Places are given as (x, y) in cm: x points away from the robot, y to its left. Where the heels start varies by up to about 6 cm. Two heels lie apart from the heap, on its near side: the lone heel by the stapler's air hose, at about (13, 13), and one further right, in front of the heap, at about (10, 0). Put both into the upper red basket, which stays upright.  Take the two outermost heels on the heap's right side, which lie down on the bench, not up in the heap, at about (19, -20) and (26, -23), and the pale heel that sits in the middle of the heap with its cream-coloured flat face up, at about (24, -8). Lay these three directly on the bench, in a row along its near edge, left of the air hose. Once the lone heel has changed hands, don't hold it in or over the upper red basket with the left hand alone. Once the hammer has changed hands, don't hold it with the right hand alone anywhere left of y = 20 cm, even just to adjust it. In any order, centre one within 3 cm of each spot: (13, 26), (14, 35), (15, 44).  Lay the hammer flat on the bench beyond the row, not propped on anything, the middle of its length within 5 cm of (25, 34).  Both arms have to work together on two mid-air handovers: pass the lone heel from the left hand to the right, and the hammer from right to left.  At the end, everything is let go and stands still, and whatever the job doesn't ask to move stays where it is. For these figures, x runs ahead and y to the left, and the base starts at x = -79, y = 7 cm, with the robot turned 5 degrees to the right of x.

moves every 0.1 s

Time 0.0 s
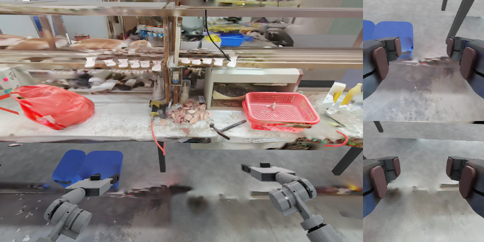C537 R606707415501567574600500498101e614651253 L391721405498565576600502501102e388654239 E500537

Re500500500 B500500502
R497499501500501501500e499500501 L498497501
R495498502500502503500e499499502 L499497501
R494497501500502504500e499499503
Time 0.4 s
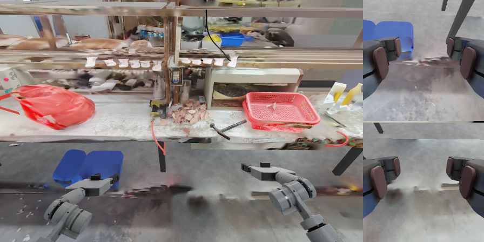C537 R606707415501567574600503496101e614651253 L392721405498565576600502501102e388654239 E500537

R491496502500503505500e499499504
R489496502499504507500e498499505 L499498501
R487496502499504508500e498499506
R485494503499505508500e498499506
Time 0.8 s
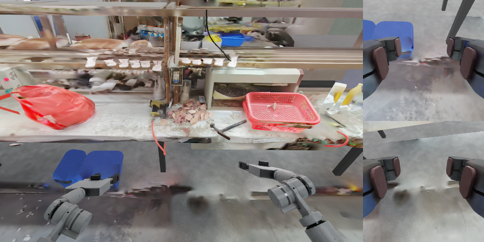C537 R602706415499568573599513489101e614651255 L392721405498565576600502501102e388654239 E500537

R484494503499505509500e498498507
R481493503499506511500e498498507
R480492502498507512500e498498509
R478491502498507512500e497498510
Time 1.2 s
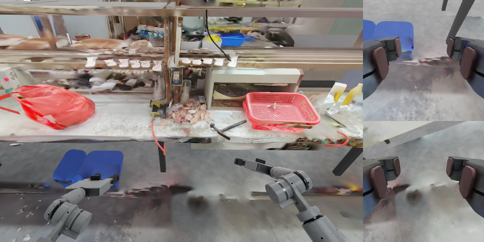C537 R594703416494570571593529479101e613650259 L392721405498565576600502501102e388654239 E500537

R477490503498507512500e497497510
R475491501497508513500e497497511
R474489501497509514500e497497511
R472488501497508515500e496497511
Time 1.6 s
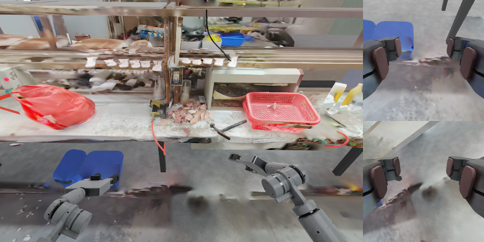C537 R584700416489571569582546466101e612648263 L392721405498565576600502501102e388654239 E500537

R471488500496509515500e496496512
R471488499495510515500e496495514
R469487498495509515500e496495514
R469486497494510516500e496495513
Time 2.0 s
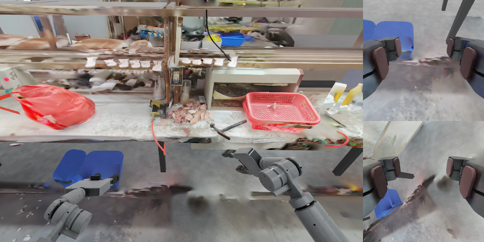C537 R571695415482573565563560450101e610647268 L392721405498565576600502501102e388654239 E500537

R467485495493510516500e496494514
R467484495493510516500e496494514
R467484494493511516500e496494513
R467484492492511515500e495494514
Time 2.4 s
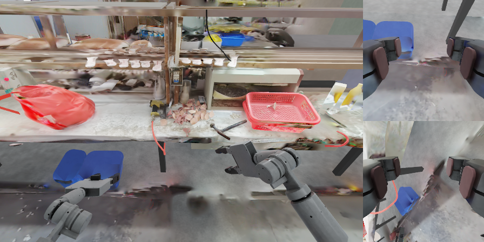C537 R558690411474575560538565434101e609644274 L392721405498565576600502501102e388654239 E500537

R466484490491511515500e495493515
R466483489491511515500e495492515
R467484487491511514500e496492514
R468484486490511513500e495491515
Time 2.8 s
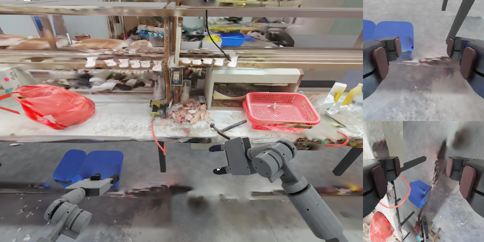C537 R544684406467577554510560421101e607641280 L392721405498565576600502501102e388654239 E500537

R469484484489511513500e494490516
R469483483489512513500e494490516
R471483482488512511500e495490516
R473484481488512510500e494489517
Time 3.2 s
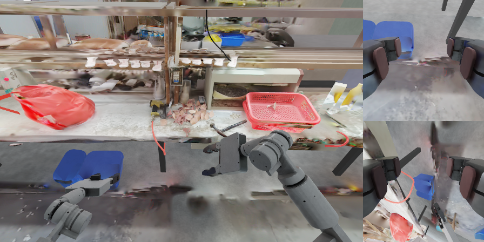C537 R531678397462580546484544411101e605637287 L392721405498565576600502501102e388654239 E500537

R474484480488512510500e495490514
R475485478488512509500e495489514
R477485478488512508500e495489514
R479485476488512507500e495489514
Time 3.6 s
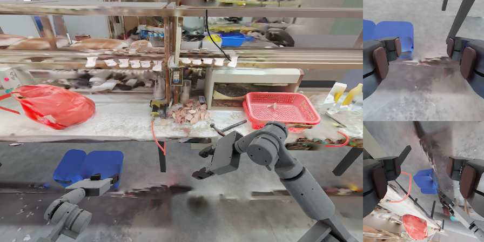C537 R522672387459583538462522410101e602632293 L392721405498565576600502501102e388654239 E500537

R482486476488512506500e495488513
R484487476488512506500e495488513
R486488475488513505500e495488513
R489489475488513503500e494487513
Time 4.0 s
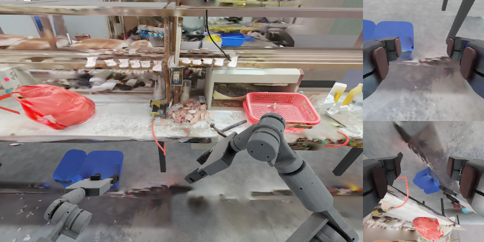C537 R515668376459586530444502417101e601628298 L392721405498565576600502501102e388654239 E500537

R491489476489513502500e494486513
R492489476489513502500e495487512
R495490476490513501500e495486512
R498491477490513500500e495486511
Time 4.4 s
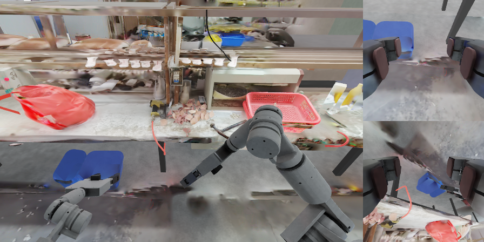C537 R513664365463590523428487432101e599622303 L392721405498565576600502501102e388654239 E500537

R499492478491513499500e494486511
R501492479492514498500e494486511
R503492479492513498500e495487510
R505492481493513498500e495487509
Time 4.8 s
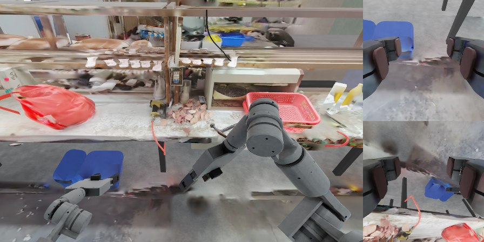C537 R514661355469594517415481451101e596617307 L392721405498565576600502501102e388654239 E500537

R506493482494514497500e495487509
R507493483494513497500e495487509
R509493485495512497500e495487508
R510494486496513496500e496488507
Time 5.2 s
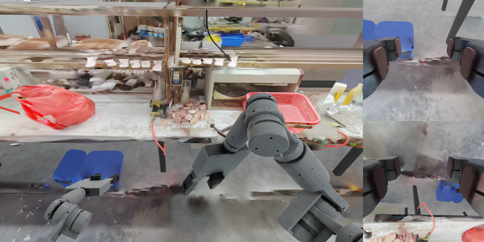C537 R518659348477596514406482471101e595612311 L392721405498565576600502501102e388654239 E500537

R510494487497513496500e495487507
R511493488497512496500e496488507
R512493490498512496500e496488506
R512494491499511496500e496489506
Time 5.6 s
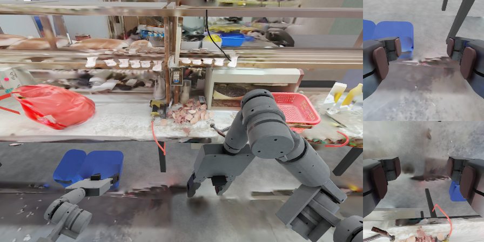C537 R523657342486598514401487490101e593607313 L392721405498565576600502501102e388654239 E500537

R512494492499511496500e496489505
R512494493499511496500e496489505
R512494494500510496500e496490505
R511494495500509496500e497491504
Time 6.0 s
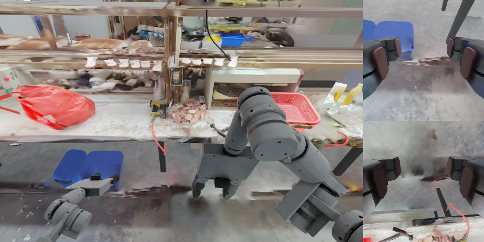C537 R529654339494599514400493507101e592603315 L392721405498565576600502501102e388654239 E500537

R511494495500508497500e497492504
R510495496501508497500e498493503
R509495497501507497500e498493503
R508495498501506497500e498494503
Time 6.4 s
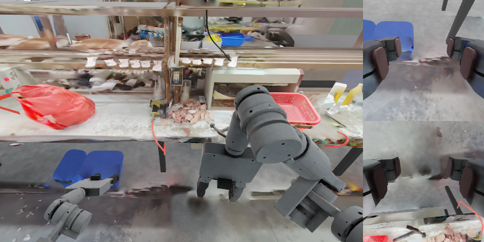C537 R533652337500599515402497518101e591600317 L392721405498565576600502501102e388654239 E500537

R507496498501506498500e498495502
R507496498501505498500e499496502
R506497499501504499500e499496501
R504497500501503499500e499497501
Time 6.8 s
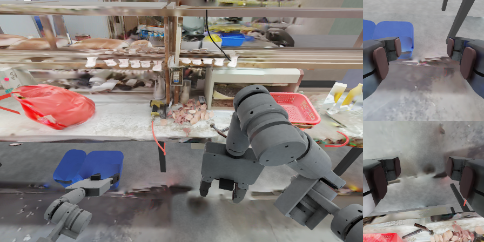C537 R536651336503599516403499525101e590598317 L392721405498565576600502501102e388654239 E500537

R502498500e498497501
R501499500500502499500e499498501
Re499499500
hold
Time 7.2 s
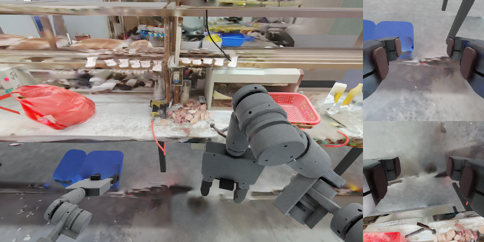C537 R537651336505599516404500527101e590598317 L392721405498565576600502501102e388654239 E500537

hold
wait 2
L504498502500500498500e500500503
L516491509499498494500e501499512
L532481518499497488500e502498525
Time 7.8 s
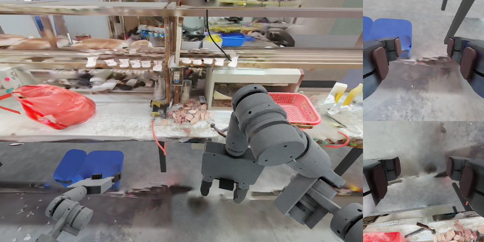C537 R537651336505599516404500527101e590598317 L396719407500566575600495504102e389654243 E500537

L551468527498497483500e502496536
L568457530496497479500e503493548
L584443529495498477500e504488556
L596433521493500476500e505483561
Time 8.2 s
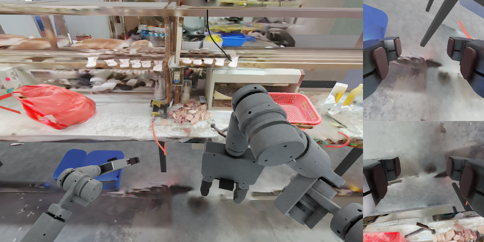C537 R537651336505599516404500527101e590598317 L427701417519569570593464510102e390649263 E500537

L605423509491503477500e506476566
L607417493488506479500e506468568
L603415475486509484500e507460569
L591416458486510490500e507453566
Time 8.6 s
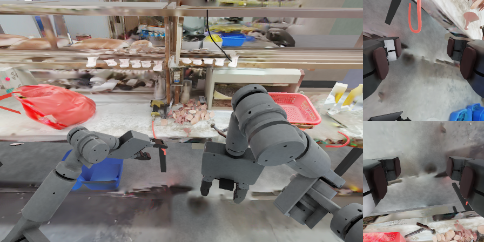C537 R537651336505599516404500527101e590598317 L471669409544573552580442513102e392635291 E500537

L574423443486511496500e506448561
L552434433487511502500e507443555
L528444430488510507500e507441548
L507455433491509512500e507439542
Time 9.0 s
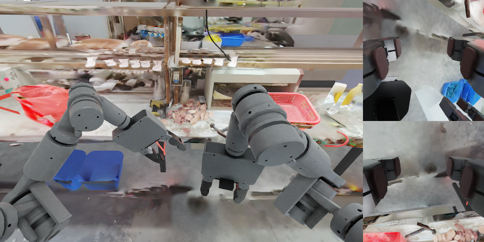C537 R537651336505599516404500527101e590598317 L489645379546584528585449514102e395613312 E500537

L489463441494506516500e506441534
L476471451496504517500e506444527
L470475463499503516500e505452520
L469480474500501514500e504460514
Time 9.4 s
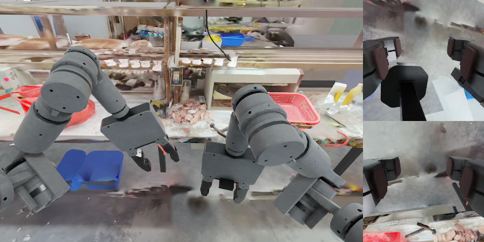C537 R537651336505599516404500527101e590598317 L479634359526594520595471512102e397592323 E500537

L475485483501501511500e503470509
L485491491501501507500e502482505
L495496497e501493502
hold
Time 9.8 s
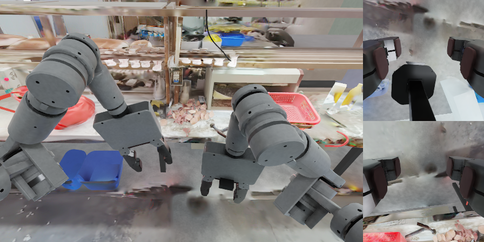C537 R537651336505599516404500527101e590598318 L474630356519596521597479511102e398585325 E500537

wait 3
B505500501
B510500502
B515500502
B519501503
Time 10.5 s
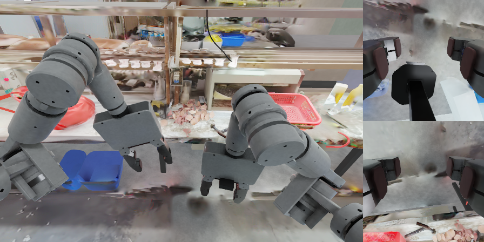C537 R538650337505599516404500527101e591597318 L475630357519596521597479510102e399584326 E500537

B520501503
B520501503
B520501504
B520502504
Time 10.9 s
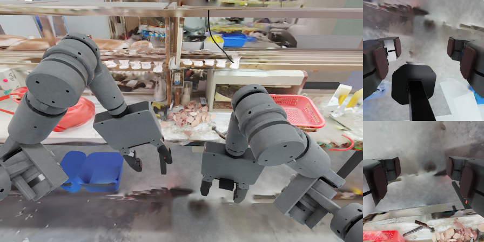C537 R537648337505599516404500528101e590595318 L475628358519596521597479509102e398582328 E500537

B520502504
B520502504
B520502504
B520502504
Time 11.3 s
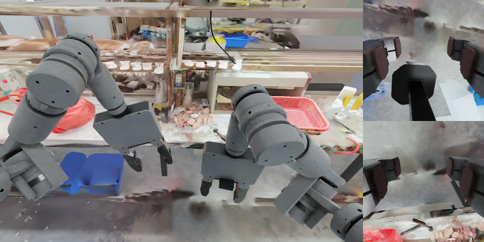C537 R537649339505599516404500527101e590596320 L474629359519596521597479510102e398583329 E500537

B519502504
B519502504
B519502503
B520502503
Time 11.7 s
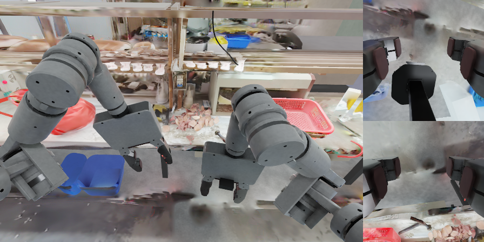C537 R536650336505599516404500528101e589597316 L473629356519596521597479510102e397584326 E500537

B520502503
B520501504
B520501504
B520501504
